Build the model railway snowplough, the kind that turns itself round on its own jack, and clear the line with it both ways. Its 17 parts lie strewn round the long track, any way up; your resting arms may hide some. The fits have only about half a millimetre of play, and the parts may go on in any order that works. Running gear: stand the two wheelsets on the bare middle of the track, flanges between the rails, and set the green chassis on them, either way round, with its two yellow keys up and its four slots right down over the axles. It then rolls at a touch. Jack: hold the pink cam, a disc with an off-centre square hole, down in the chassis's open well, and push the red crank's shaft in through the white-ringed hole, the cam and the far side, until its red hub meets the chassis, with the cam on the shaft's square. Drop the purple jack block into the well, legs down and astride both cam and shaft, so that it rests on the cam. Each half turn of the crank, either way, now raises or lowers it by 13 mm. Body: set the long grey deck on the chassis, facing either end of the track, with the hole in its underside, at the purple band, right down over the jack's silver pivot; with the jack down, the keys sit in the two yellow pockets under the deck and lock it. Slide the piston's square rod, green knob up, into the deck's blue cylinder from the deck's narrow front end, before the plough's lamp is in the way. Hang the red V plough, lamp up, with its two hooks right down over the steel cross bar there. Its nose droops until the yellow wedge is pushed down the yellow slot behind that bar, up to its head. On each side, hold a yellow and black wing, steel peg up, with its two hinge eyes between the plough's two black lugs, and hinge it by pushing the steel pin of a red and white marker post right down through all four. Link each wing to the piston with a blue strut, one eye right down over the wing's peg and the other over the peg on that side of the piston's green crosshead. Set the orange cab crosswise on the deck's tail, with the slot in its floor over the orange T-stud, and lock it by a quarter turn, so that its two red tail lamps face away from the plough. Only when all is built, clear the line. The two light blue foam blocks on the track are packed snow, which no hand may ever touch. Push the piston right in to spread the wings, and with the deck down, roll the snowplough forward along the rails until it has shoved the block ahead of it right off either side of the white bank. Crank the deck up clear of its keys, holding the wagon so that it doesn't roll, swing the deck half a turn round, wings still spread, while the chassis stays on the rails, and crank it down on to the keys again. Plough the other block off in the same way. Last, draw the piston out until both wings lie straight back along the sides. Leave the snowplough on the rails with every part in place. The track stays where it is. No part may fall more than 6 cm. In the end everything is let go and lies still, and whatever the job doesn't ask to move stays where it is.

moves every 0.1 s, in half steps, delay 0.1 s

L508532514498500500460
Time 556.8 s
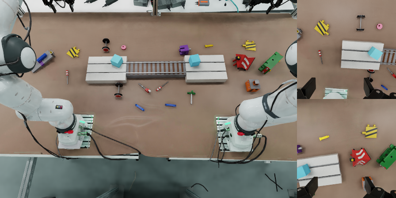C569 R646687447499600495599501486088e637619330 L386675439502599484600499507087e375619333

L518562526498500500460
L530604546496500500460
L539634558496500500467
L547650564496500500482
L549652566494500502492
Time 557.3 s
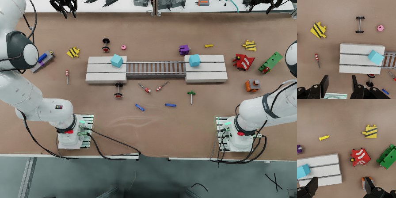C569 R646687447499600495599501486088e637619330 L389689445502598482600499506042e376621339

L547648566
L545644568496498502500
L543640570496498502500
L541638570
L541638574496500502500
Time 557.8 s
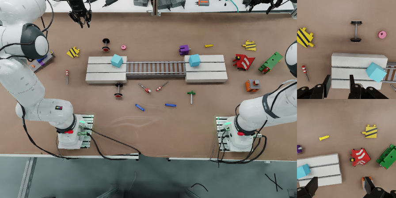C569 R646687447499600495599501486088e637619330 L397719455502598478600499506038e378629354

L543638578
L543638582496500504500
L543640584
L541636584
L539632582498500504500
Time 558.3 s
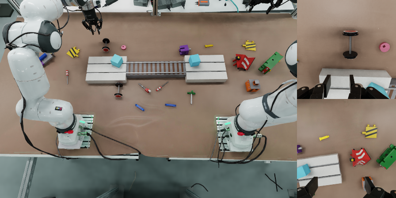C569 R646687447499600495599501486088e637619330 L405747466502597475600499505038e381643371

L531618568
L525604556
L516582536
L508564520
L504532514
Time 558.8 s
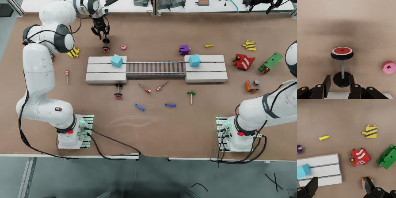C569 R646687447499600495599501486088e637619330 L410769474502596473600499505038e384659383

L500510512
L500494512
L500490512
L500492510
L500492508
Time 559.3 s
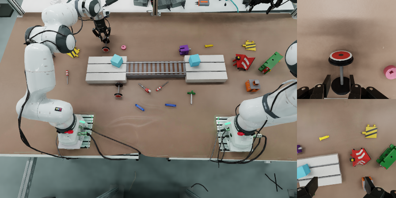C569 R646687447499600495599501486088e637619330 L411773474502596473600499505038e385662384

L500494506
L500496504
hold
hold
hold
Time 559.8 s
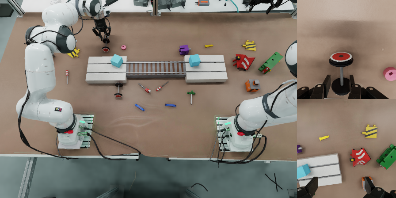C569 R646687447499600495599501486088e637619330 L411772475501597474600501505038e385662384

hold
L498506496
L498510494
L498512494
L498518490
L498522488
L498520488
L498520488
L500520486500498498500
L500518488
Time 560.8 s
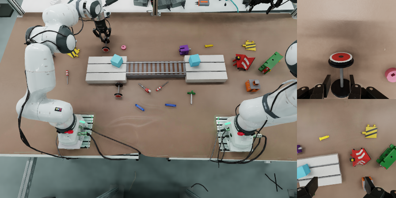C569 R646687447499600495599501486088e637619330 L411774474501597474600501505038e385662384

L500520488
L500520486
L500518488
L500520488
L500522488
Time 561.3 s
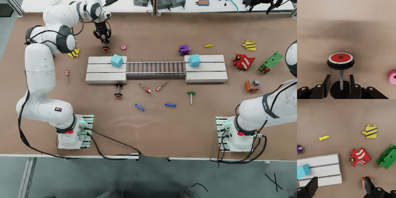C569 R646687447499600495599501486088e637619330 L411777473501597475600501505038e385662384

L500522490
L500524490
L500524490
L500524490
L500524490
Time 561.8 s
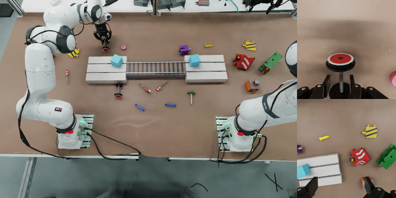C569 R646687447499600495599501486088e637619330 L411780472501597475600501505038e385662384

L500524490
L500522490
L502518492
L502514492
L502510494
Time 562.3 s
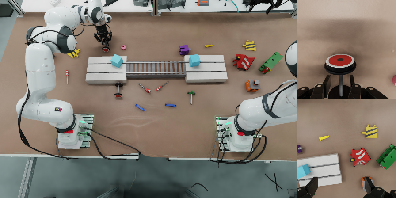C569 R646687447499600495599501486088e637619330 L411782472501597475600500505038e385663384

L502508494
L502506494
L502506494
L502506494
L502504494
L502502496
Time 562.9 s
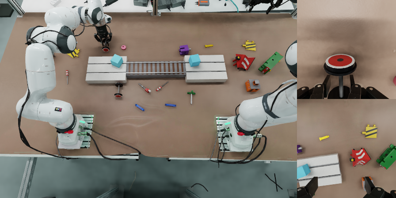C569 R646687447499600495599501486088e637619330 L411783471501597475600500506038e385663384

hold
hold
hold
hold
hold
hold
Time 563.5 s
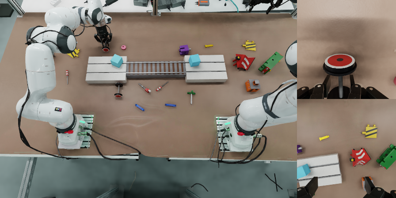C569 R646687447499600495599501486088e637619330 L411784471501597475600500506038e385663384

hold
hold
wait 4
L500498500500500500462
L500498500500500500462
L500498500500500500463
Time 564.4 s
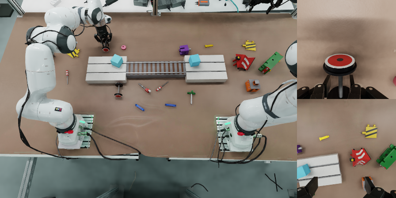C569 R646687447499600495599501486088e637619330 L411784471502597475600500506030e385663384

L500498500500500500478
L500500498500500500492
L500500500500500500492
L500500500500500500492
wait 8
L500462498
L502426496
L522382480
L542348460498502502492
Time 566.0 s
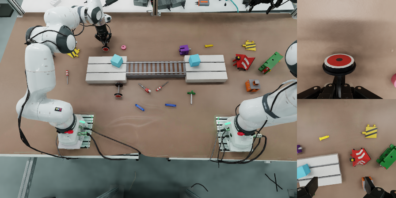C569 R646687447499600495599501486088e637619330 L411781472502597475600499506008e385661383

L565334439
L579336425
L593358411498502504492
L601380403
L611418393
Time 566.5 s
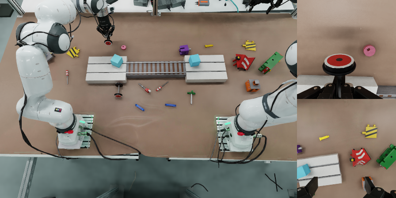C569 R646687447499600495599501486088e637619330 L425754463502597475600499505008e387647373

L619446389498502504492
L623472387
L627486389498502502492
L629494395
L629498399502502502492
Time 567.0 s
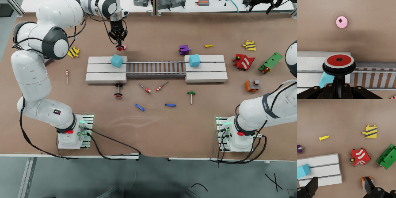C569 R646687447499600495599501486088e637619330 L449746442501596473600500502008e393638363

L625512403
L625526405
L617544413502500500492
L609558421
L585572445
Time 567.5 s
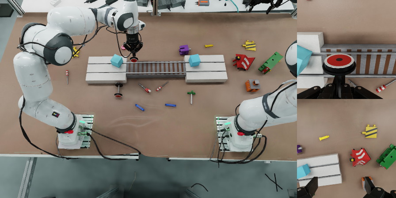C569 R646687447499600495599501486088e637619330 L473751423499596473600501500008e401637359

L566584465
L542582488
L524576504
L514548512
L510522516
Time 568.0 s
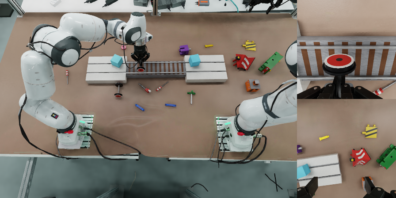C569 R646687447499600495599501486088e637619330 L482766414500596473600500500008e406642361

L508502516
L508492518
L508490518
L508490518
L508492516
L504496512
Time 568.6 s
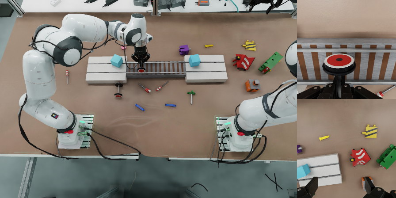C569 R646687447499600495599501486088e637619330 L483768415501596473600499501008e407643362

L502500504
hold
L498504496
L498504498
L498504500
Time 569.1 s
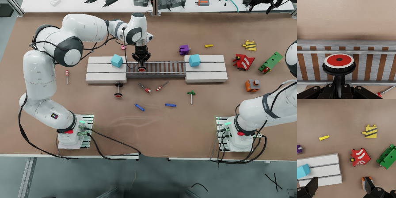C569 R646687447499600495599501486088e637619330 L483767416500597474600500501008e407643362

L498504502
hold
hold
hold
hold
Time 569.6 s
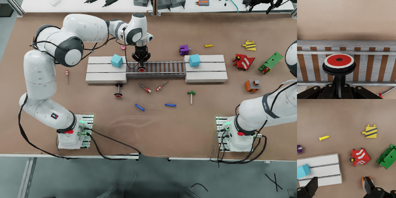C569 R646687447499600495599501486088e637619330 L483768416500596474600501501008e407644362

hold
L502504498
L504510498498500500492
L504510498
L504508498
L504506498
L504502498
L504500498
L504500498
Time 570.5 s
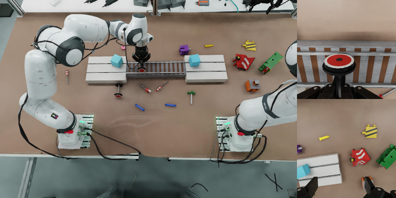C569 R646687447499600495599501486088e637619330 L483769416500596473600501501008e408645363

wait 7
L500506500
L500510500
L500512500
L502510500
L502508502
L502506504
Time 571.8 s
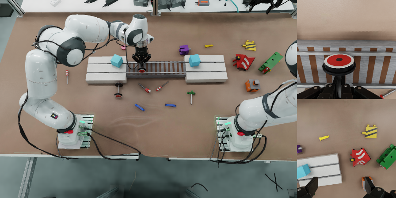C569 R646687447499600495599501486088e637619330 L483771416499596472600501501008e408645363

L502506504
L502506504
L502506504
L502506504
L502506504
L502506502
L502504502
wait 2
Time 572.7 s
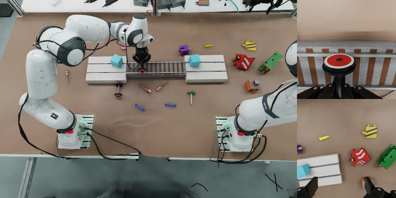C569 R646687447499600495599501486088e637619330 L484771416499596472600501501008e408646364

hold
L500502500500500500514
L500502500500500500512
L500502500500500500512
hold
L496502496
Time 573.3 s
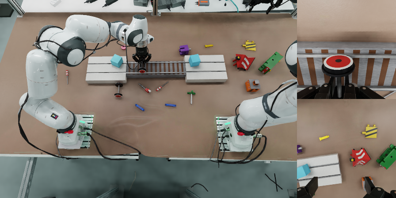C569 R646687447499600495599501486088e637619330 L484771416500596473600500501020e409646364

L496502496
L496502496
L496502496
L496502496
L496502496
L496502498
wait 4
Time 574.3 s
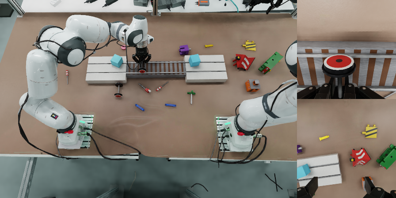C569 R646687447499600495599501486088e637619330 L484772416500596472600501501020e409646364

hold
L500466510500500500518
L500434518502500500518
L482400512502500502517
L464376500502500506505
L430406459502500512500
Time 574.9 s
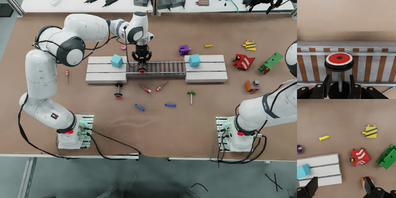C569 R646687447499600495599501486088e637619330 L484765417499596472600502500038e408644362

L407446423504500516500
L389492393504500520500
L379520375504500520500
L381530371504500520500
L385530373506500518500
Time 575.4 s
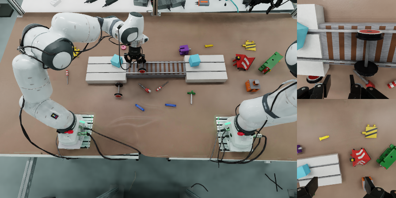C569 R646687447499600495599501486088e637619330 L468759404487595471599513499038e402634352

L393526381508500518500
L399522389510500516500
L413526405510500512500
L427530421508500508500
L447536445508500504500
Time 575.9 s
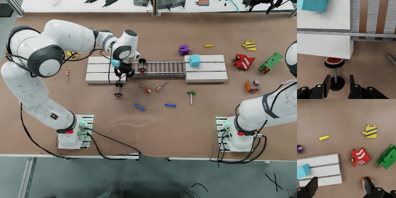C569 R646687447499600495599501486088e637619330 L451766384475593472597526498038e398627343

L464540466508498500500
L480528482506498498500
L492514492506498496500
L498504498506500496500
L502498502506500496500
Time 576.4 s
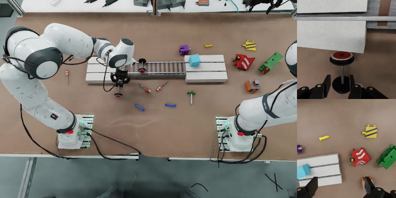C569 R646687447499600495599501486088e637619330 L445772377473592472596528499038e397626341

hold
hold
hold
L496496498
L496494498
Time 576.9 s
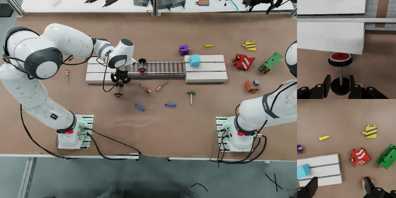C569 R646687447499600495599501486088e637619330 L445773378474593474596526499038e397626340

L496494498
L498496500
hold
L500508500
L498514498
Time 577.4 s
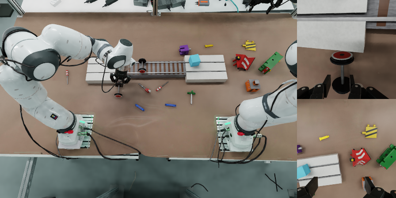C569 R646687447499600495599501486088e637619330 L444771377475594475597526500038e396625339

L498516498
L498520496
L498522496
L500522496
L500524496
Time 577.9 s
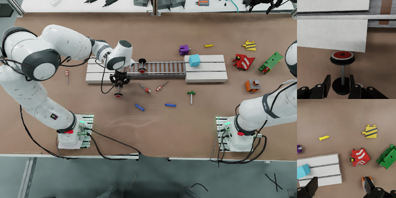C569 R646687447499600495599501486088e637619330 L444773377475594476597526500038e396625339

L500526496
L502526498
L502528498
L502532498
L502532500
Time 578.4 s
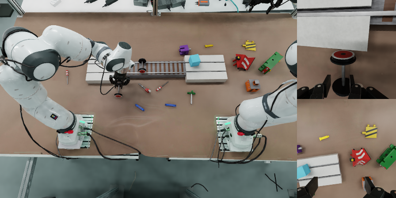C569 R646687447499600495599501486088e637619330 L443774376475594476597526500038e396625339

L502534498
L500536498
L502534500
L500534500
L500534500
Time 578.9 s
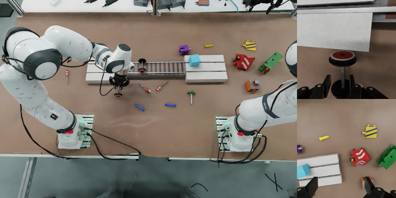C569 R646687447499600495599501486088e637619330 L442777375475594476597526500038e397625340

L500534500
L500534500
L500536498
L500534500
L502530500
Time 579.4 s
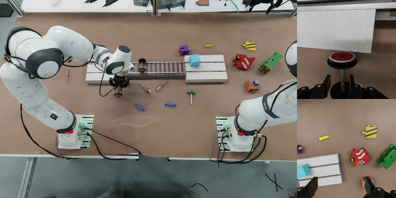C569 R646687447499600495599501486088e637619330 L442780374475594476597526500038e398626341

L502524502
L504520502
L504518504
L504518504
L504516504
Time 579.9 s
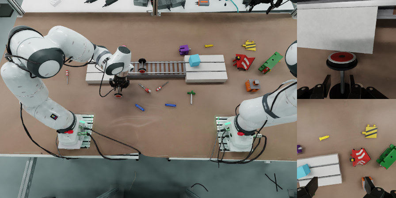C569 R646687447499600495599501486088e637619330 L441781374475594476597526500038e399627342

L506514504
L506508504
L506502504
L504498504
L500496502
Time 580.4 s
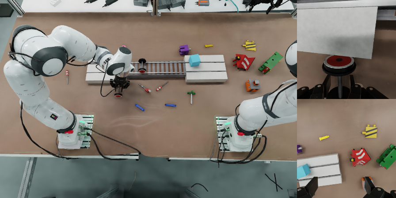C569 R646687447499600495599501486088e637619330 L442784374475593475597526500038e400628345

L498494500
L496496498
L496496498
L496496498
L496496498
L496496498
L496496498
L496496498
L498496498
L498496498
L498496500
L498496500
L498496500
L498496500
L498496500
L498496498
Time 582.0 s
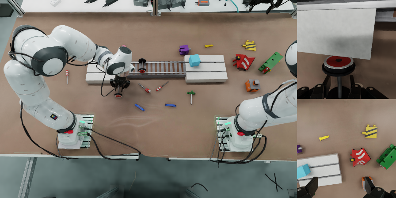C569 R646687447499600495599501486088e637619330 L442784374475593475597526500038e400628345

hold
hold
hold
hold
hold
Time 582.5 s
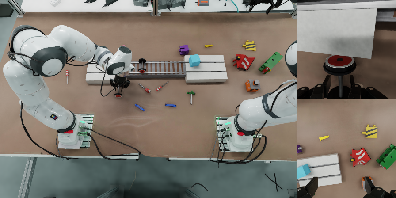C569 R646687447499600495599501486088e637619330 L442783374474593475596526500038e400628344

hold
L502500500500498500462
L502500500500498500462
L502500500500498500463
L502500500500500500479
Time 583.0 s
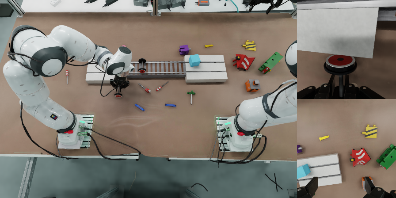C569 R646687447499600495599501486088e637619330 L441783374474593475596527500015e400628344

L504500500500500498492
L504500500500500498492
L504500500500500498492
hold
hold
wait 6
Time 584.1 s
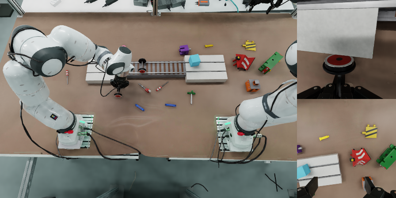C569 R646687447499600495599501486088e637619330 L442783374475593475596526500008e399628344

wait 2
L502466500
L502434500
L518392512
L528356522498502498492
L548340536498502496492
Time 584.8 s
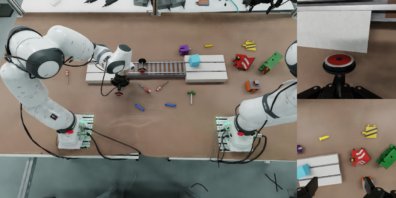C569 R646687447499600495599501486088e637619330 L444777374476594475597525501008e398626340

L564338549498502494492
L577356559498502494492
L589376565496500492492
L607414575494500492492
L619442583494500490492
